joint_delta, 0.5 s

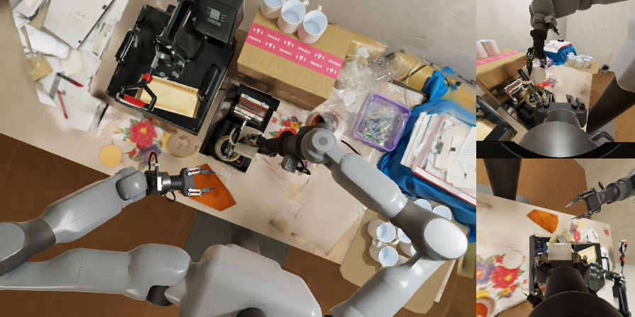R joints 27 63 -71 95 4 24 -48, 389 153 252, -16 58 -80, 5 81 58, 77. L joints 39 27 41 -132 -52 -18 22, 237 217 255, 35 -73 -59, -90 -43 0, 50. Camera 284 145 1331, 5 2 -100, 37 -93 0

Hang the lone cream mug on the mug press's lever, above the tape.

R487498492510484491511459 L500500500500500500500501
